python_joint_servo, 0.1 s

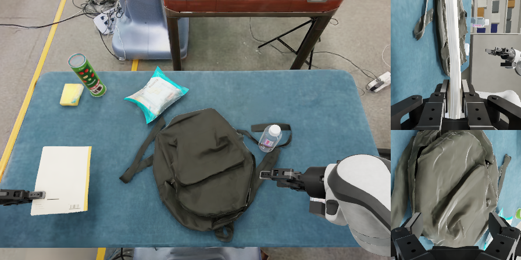R joints 6 -32 -25 -169 42 134 102, 336 -224 207, 22 63 -75, 16 73 66, 75. L joints 27 33 33 -118 -45 69 35, 315 450 167, 8 -96 -26, 2 -26 96, 13. Camera 207 -12 867, 40 0 -92, -3 -100 -1
right.servo_j([0.102, -0.556, -0.438, -2.947, 0.730, 2.338, 1.779])
right.gripper.move(0.075)
left.servo_j([0.469, 0.568, 0.572, -2.057, -0.791, 1.208, 0.607])
left.gripper.move(0.013)

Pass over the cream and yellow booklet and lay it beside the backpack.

right.servo_j([-0.025, -0.521, -0.360, -2.908, 0.573, 2.330, 1.877])
left.servo_j([0.508, 0.705, 0.550, -1.939, -0.755, 1.229, 0.673])
left.gripper.move(0.000)
